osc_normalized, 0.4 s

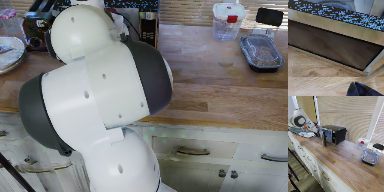R 562 178 202, 46 3 -88, -2 -100 -4, 2. Camera -274 -27 833, 69 4 -72, 6 -100 0

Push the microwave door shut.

[0.120, 0.126, 0.091, -0.023, -0.056, 0.000, 0.97]
